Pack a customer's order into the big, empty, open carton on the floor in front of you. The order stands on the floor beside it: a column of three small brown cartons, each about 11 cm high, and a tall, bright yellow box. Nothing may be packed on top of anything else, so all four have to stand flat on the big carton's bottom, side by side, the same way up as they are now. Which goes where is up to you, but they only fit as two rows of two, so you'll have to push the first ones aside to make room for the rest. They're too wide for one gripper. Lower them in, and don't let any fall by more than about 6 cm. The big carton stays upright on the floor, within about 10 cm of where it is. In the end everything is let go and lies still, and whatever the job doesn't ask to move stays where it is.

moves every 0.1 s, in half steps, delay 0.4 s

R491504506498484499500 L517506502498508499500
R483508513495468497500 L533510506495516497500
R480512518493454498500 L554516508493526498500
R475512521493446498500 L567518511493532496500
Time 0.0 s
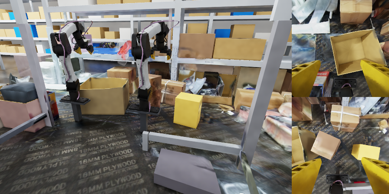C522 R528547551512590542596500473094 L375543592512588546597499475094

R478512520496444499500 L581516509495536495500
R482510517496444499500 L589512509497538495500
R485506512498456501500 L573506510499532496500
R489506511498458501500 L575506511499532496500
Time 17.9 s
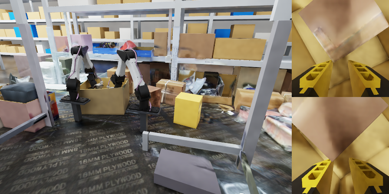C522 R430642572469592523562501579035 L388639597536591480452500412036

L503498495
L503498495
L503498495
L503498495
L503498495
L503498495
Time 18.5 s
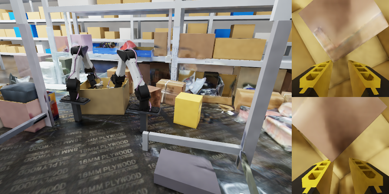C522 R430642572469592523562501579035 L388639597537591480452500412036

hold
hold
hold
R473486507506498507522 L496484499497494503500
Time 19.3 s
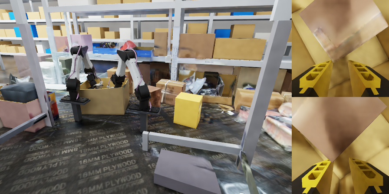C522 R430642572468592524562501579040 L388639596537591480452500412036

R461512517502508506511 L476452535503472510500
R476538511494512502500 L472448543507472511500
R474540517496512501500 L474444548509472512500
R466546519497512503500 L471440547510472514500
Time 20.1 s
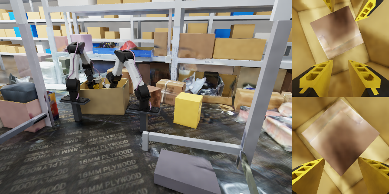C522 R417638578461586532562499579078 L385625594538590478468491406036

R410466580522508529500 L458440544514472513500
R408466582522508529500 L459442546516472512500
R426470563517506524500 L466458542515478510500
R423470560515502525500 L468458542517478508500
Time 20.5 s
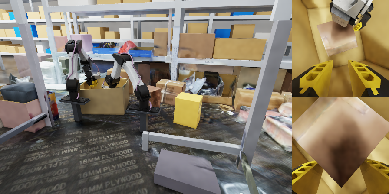C522 R413644582461586533565500576078 L382616596537591482479490403036

R419474555514498527500 L468454544518478506500
R429478546511498524500 L473458547518482506500
R421482536511492526500 L477450552521482503500
R412484526511484526500 L480446551522480498500
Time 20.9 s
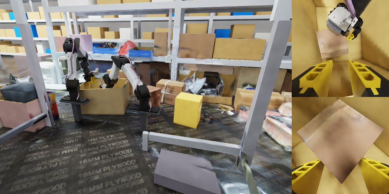C522 R403642593454579541567501574078 L378609597537592487490490401036

R399496508508474523500 L480442551524480496500
R394504485505466517500 L480440551526480495500
R416502479505466511500 L485444554528484495500
R434502476504466507500 L489448553528486495500
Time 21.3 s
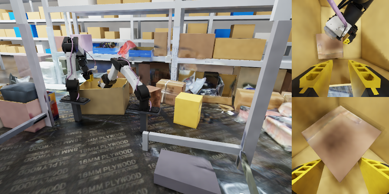C522 R395642599448574544566502575078 L375604598538592492497492400036

R459494484502468506500 L495452553530492494500
R473486491502470506500 L502454555531494494500
R497482497498472501500 L511458555531498494500
R511480503499476496500 L513462557531502494500
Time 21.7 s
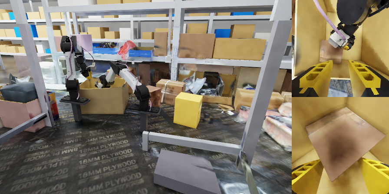C522 R386643602441569542560503580078 L374598599542591499504497400036

R514482505499480496500 L511470555530502496500
R514496496497488495500 L498480556527500501500
R512506491494492493500 L492488556524500504500
R509512487494496493500 L488492555522500506500
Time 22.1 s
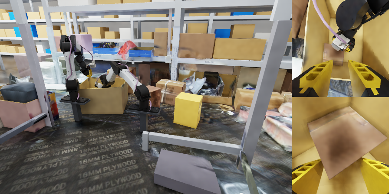C522 R386643602439570536553502585078 L375594600546589504506501400036

R509516487494498493500 L487494553522500506500
R511520487492498494500 L485498554521500509500
R513524486492500492500 L483500554521500509500
R514528484492500492500 L481502553519500509500
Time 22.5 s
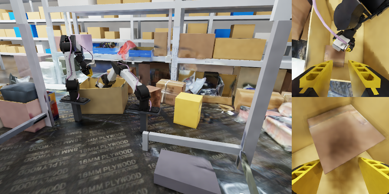C522 R388643603438571533548501588078 L376593601548587505506503400036

R516534483491500490500 L481504553519500509500
R518536483491500490500 L481506553517500510500
R517534485492500492500 L481506553517500510500
R517532485492500492500 L480504551517500510500
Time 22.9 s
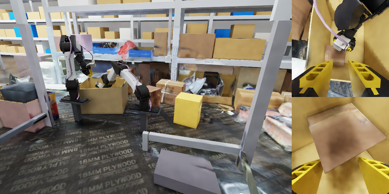C522 R388644602439572533548501588078 L376593601548587506506504400036

R515530486492500492500 L480502551519500509500
R515530486492500492500 L480500551519500509500
R513530486492500492500 L483500552519500509500
R513530486492500492500 L485502545517500510500
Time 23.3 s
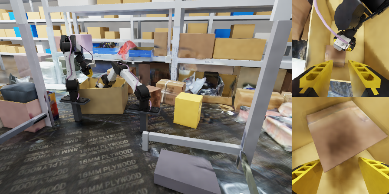C522 R389644602439573533548501588078 L376594602548587505505503400036

R511526489492500494500 L488502534512500507500
R510522489495500495500 L491502521507500504500
R507516494 L495500512
R503506497
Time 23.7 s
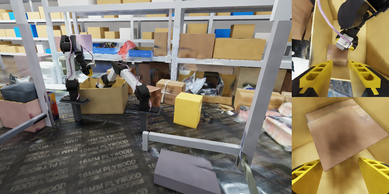C522 R389645602440573532548501588078 L375594605547588508505507400036

hold
hold
hold
hold
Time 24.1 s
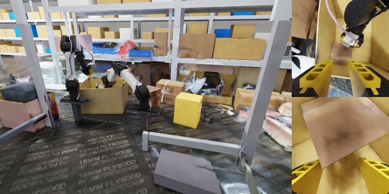C522 R391648600442576530548502588078 L374594608544589512505511401036

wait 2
R499496502
R513484488495492497500 L518496499498494492500
R526470474488482495500 L535494499496488485500
R545446474488478493500 L545494498493486481500
R551410480491476496500 L553496496493488481500
R536384495496478501500 L548498493493490483500
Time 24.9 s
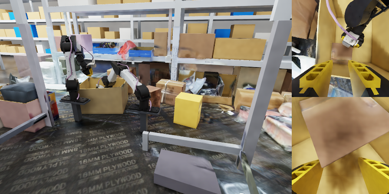C522 R391649600442576530548502588078 L374594608544589512504512401036

R530366502502480506500 L548498493494490485500
R531372498502480506500 L549496497496490485500
R540382487501478504500 L551494499496492485500
R550388485499478502500 L556492500496492485500
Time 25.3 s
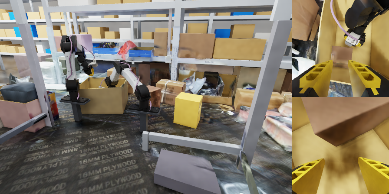C522 R401650595447583519542507590078 L379594609548587512508509401036

R554390484499480502500 L557492497496492485500
R554388484501480504500 L559494497496494485500
R534406481501482504500 L545496496496494486500
R534408479502482506500 L545494496496494486500
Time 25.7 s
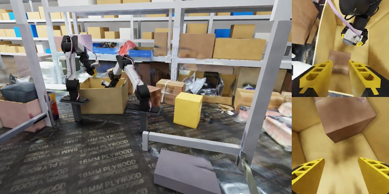C522 R409637597446583516536506593078 L385594608552585510511506401036

R539408477502482506500 L551496497494494487500
R552402476500482506500 L562498494494496487500
R537410482502484508500 L550498493494496487500
R541408483502486508500 L550500493494496487500
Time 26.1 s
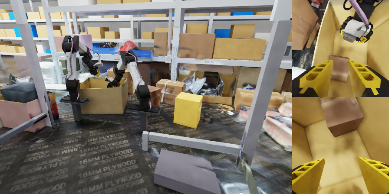C522 R418627597447584513531505595078 L392594608555583509512503401036

R545412476502484508500 L554500492494496487500
R556408470502484508500 L566500491493498488500
R538418471502486508500 L555500489493500489500
R552418478503490505500 L555502489493500488500
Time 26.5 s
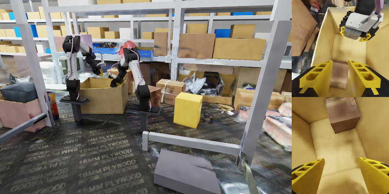C522 R427620597447584510526505596078 L400594608558581508511501401036

R562424475501490504500 L559504488493500488500
R570424469501488504500 L571506487493500488500
R551434472500490506500 L557508487493500489500
R556440469499490504500 L560510484493502489500
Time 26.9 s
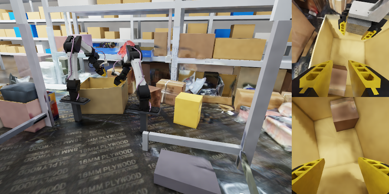C522 R434612596445583509521504598078 L408593607560580505509499400036

R561446463499488502500 L564512483491502490500
R574446460498488501500 L575512478491504490500
R590450457499492498500 L585512471491506490500
R596458458498492494500 L585510471493506489500
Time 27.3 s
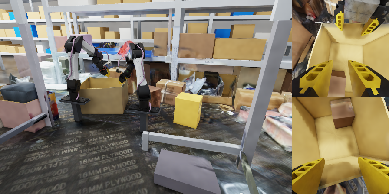C522 R445606596445583510518501598078 L417593605562578502507498400036

R596468456498492492500 L584510473493506489500
R557466464499490496500 L557510483494502491500
R554468461501490496500 L557510483496502493500
R560468461503490495500 L563506481498502492500
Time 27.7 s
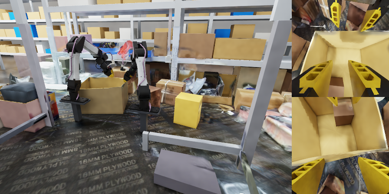C522 R456602594444582509515500599078 L427594601564577498502496400036

R574470458502490493500 L576508476498504492500
R560468468501494496500 L561508482498504492500
R561472465500494494495 L560510484498502494509
R561476459498492494495 L562506485500502494509
